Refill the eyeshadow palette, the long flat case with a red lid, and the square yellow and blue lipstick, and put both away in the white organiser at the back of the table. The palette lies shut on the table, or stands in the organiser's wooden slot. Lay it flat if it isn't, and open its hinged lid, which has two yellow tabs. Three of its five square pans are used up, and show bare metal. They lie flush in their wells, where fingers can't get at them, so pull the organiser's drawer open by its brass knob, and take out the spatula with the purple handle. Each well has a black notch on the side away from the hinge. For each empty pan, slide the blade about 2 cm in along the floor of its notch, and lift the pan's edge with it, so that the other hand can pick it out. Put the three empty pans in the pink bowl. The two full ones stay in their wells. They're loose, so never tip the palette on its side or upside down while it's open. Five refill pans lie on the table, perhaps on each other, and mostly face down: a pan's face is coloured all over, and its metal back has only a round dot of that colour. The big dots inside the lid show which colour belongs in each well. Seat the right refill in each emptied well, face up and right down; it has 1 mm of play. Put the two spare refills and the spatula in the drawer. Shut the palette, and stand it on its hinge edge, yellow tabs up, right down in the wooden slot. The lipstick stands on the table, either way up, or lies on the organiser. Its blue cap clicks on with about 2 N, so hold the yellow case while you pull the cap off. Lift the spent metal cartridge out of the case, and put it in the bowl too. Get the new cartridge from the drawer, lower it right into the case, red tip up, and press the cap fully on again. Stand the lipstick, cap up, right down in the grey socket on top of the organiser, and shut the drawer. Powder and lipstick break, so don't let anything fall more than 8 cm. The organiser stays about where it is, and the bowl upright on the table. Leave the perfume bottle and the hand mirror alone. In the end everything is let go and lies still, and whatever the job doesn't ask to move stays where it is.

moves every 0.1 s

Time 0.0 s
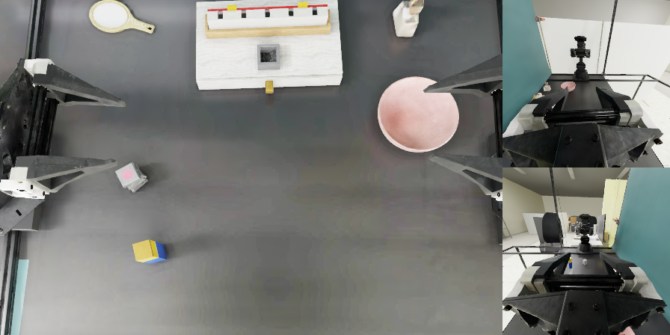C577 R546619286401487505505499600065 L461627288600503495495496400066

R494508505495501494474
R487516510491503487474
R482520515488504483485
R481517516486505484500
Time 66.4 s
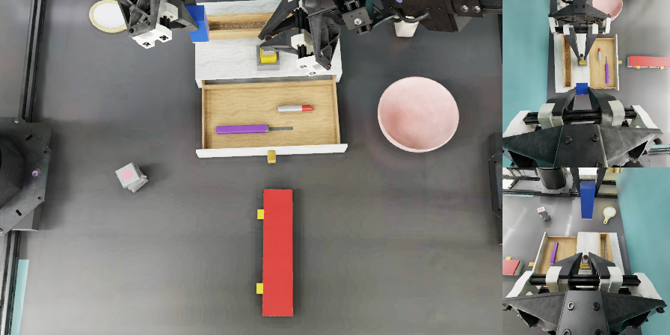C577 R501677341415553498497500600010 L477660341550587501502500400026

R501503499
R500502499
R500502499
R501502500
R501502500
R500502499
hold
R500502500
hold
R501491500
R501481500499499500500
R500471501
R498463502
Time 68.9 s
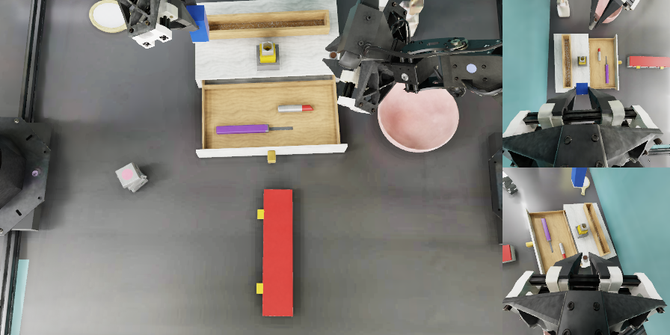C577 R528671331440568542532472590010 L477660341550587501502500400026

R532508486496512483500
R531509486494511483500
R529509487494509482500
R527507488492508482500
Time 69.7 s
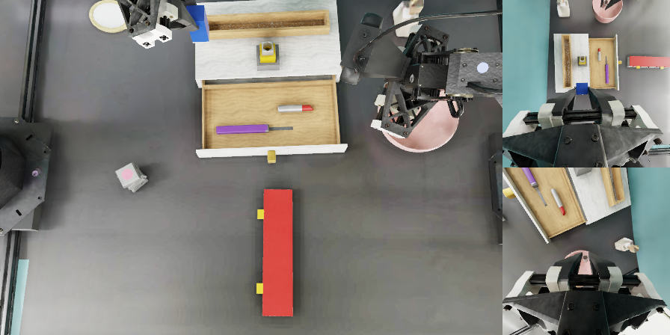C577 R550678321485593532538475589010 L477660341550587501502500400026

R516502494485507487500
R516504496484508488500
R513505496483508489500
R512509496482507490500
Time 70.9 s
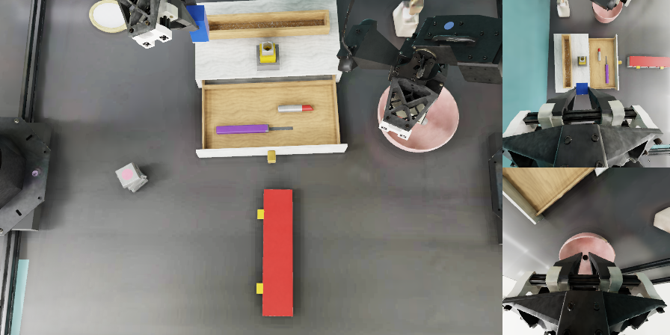C577 R561691315512599493549500587010 L477660341550587501502500400026

R499511503
R499511503
R499511503
R499510502
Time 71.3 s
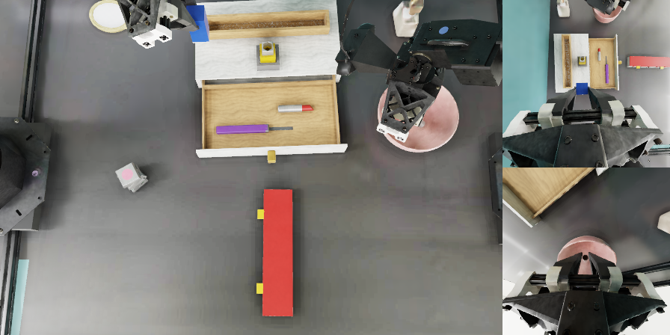C577 R561694315512599493549500587010 L477660341550587501502500400026

R499507502
R499504503
R499502503
R499502503
R499502503
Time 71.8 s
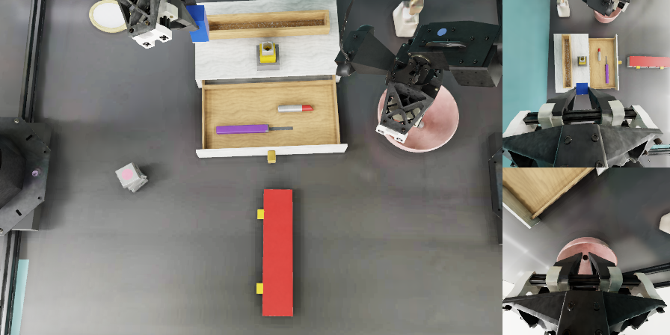C577 R561695315512599493549500587010 L477660341550587501502500400026

R499502503
R499501502
R499500502
hold
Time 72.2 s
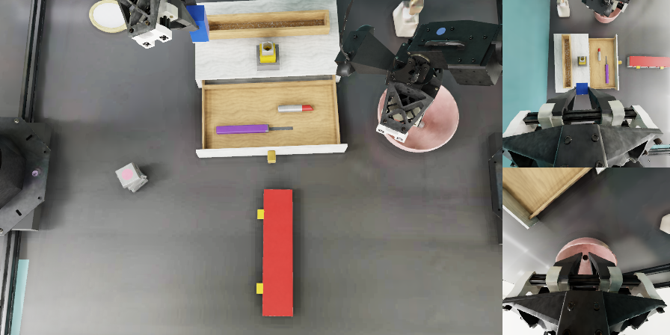C577 R562696315512599493549500587010 L477660341550587501502500400026

hold
R498499501
R498499501
R498499501
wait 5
R500500500500500500514
R500500500500500500514
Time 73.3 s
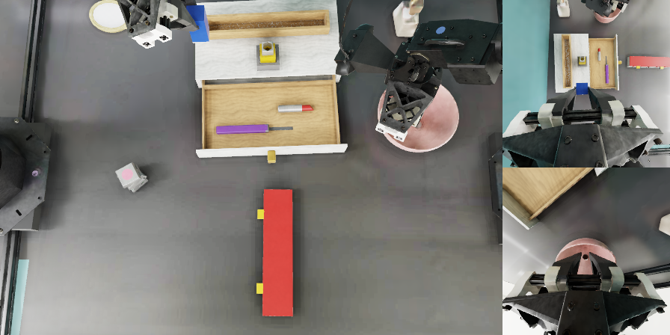C577 R561696316512599493549500587018 L477660341550587501502500400026

R500481500500500500510
R500462500
R495457500502507501500
R491463501503514502500
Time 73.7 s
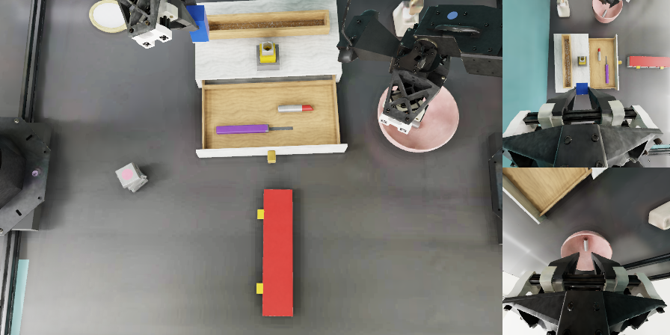C577 R560686316512599493553500585023 L477660341550587501502500400025

R488476501503519502510
R487483500503520503510
R486489500503521503506
R486492499503521503500
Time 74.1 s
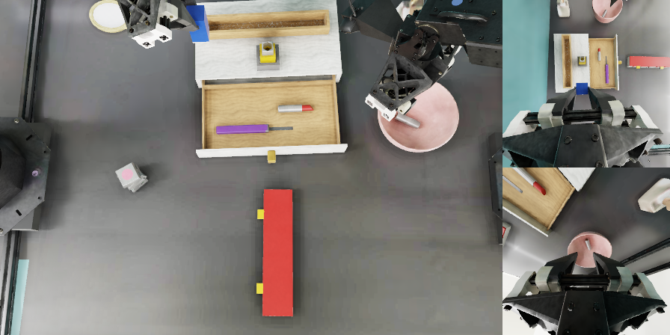C577 R557681317509599494574498567033 L477660341550587501502500400025

R484494499503521503500
R484496499503520503500
R484498499502520503500
R484499499501520503500
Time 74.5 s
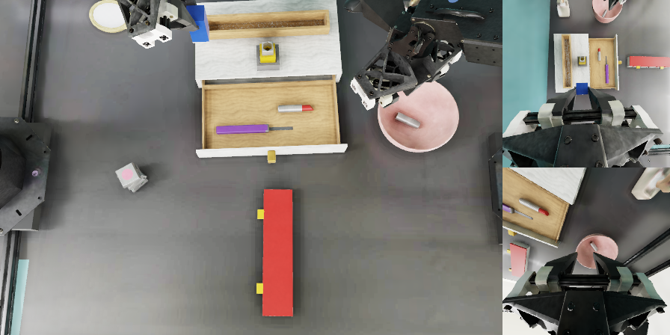C577 R553679318504600496589498545033 L477660341550587501502500400025

R484500499501521503500
R484500499501521503500
R484501498501520503500
R485501498501520503500
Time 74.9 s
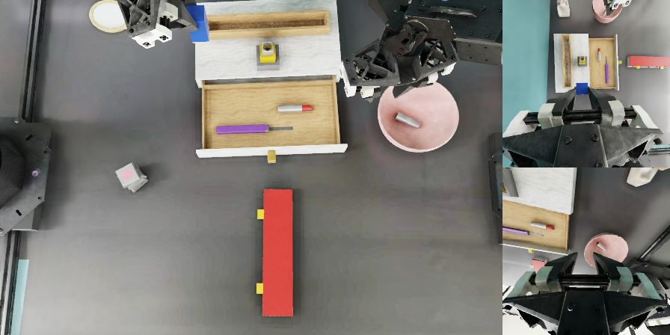C577 R548679318500600497598501518033 L477660341550587501502500400025

R484501498501520503500
R484502498500520503500
R484502498500520503500
R484502499499521503500
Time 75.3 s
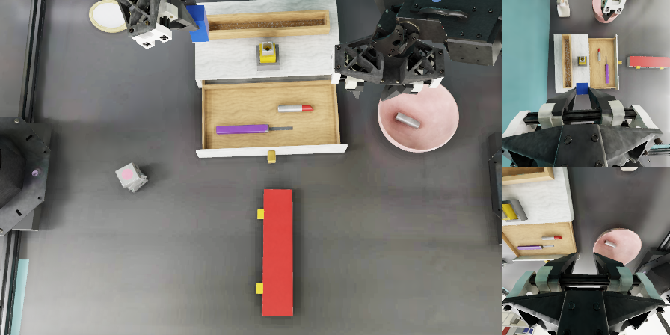C577 R544680319496600498600504491033 L477660341550587501502500400025

R484502499499521503500
R484502498499520503500
R485502498499520503500
R485502498499520503500
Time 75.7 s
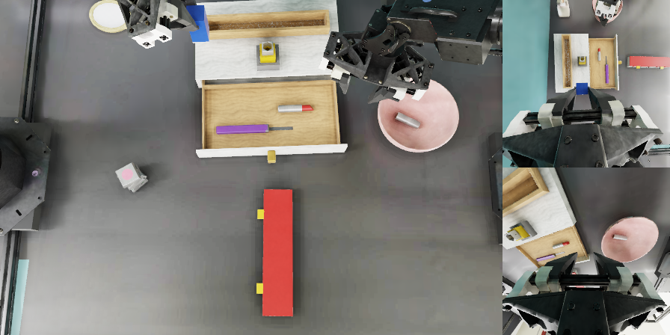C577 R539681320492600498593507464033 L477660341550587501502500400025

R484502498499520503500
R484503498498520503500
R484503497498520503500
R485503497498520503500
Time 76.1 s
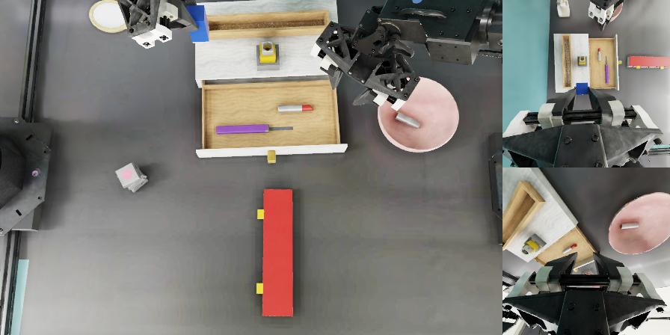C577 R535682320489599499580508440033 L477660341550587501502500400025

R485503497498520504500
R485503497498520504500
R485503497497520504500
R486504497497520503500
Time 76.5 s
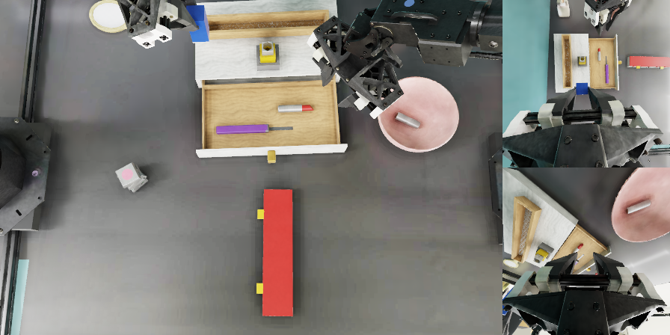C577 R530683320484599500560509421033 L477660341550587501502500400025

R486504497496520503500
R486504496496520503500
R486505497496520503500
R486506496496520504500
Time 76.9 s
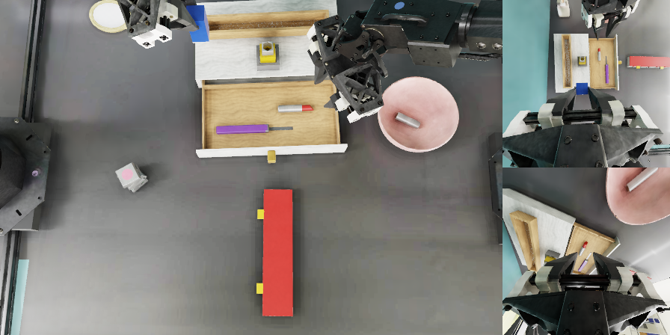C577 R526684321481598500536507407033 L477660341550587501502500400025

R486507496496520504500
R486508496495520504500
R487510496495519503500
R487510496495518503500
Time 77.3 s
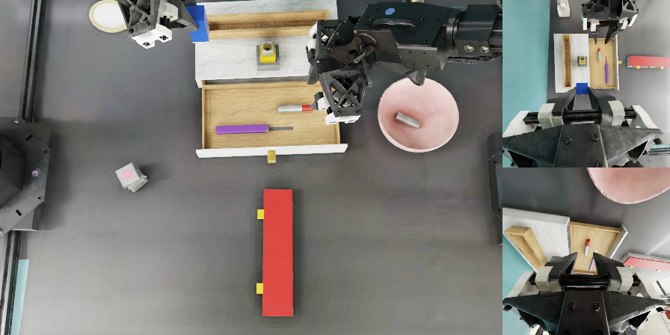C577 R522688321477597501510503401033 L477660341550587501502500400025

R489508495497512502500
R491507495498507502500
R493507495499503501500
R494508495499503501500
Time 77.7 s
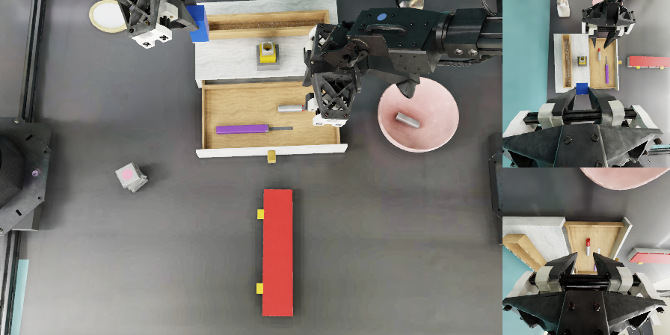C577 R520690322475597501501501400033 L477660341550587501502500400025

R495508495
R494508494499502501500
R496508495
R497505495
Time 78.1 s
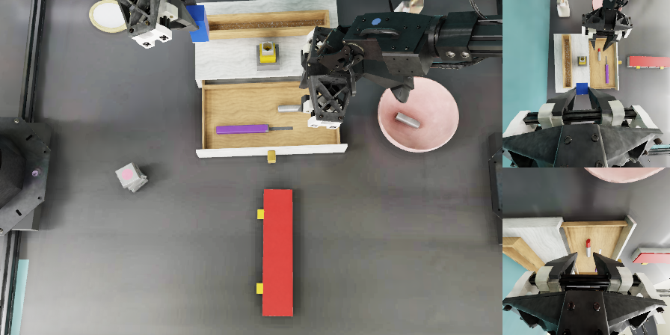C577 R519693322474597501498501400033 L477660341550587501502500400025

R498502494
R498500494
R498501494
R499501494
R498501494
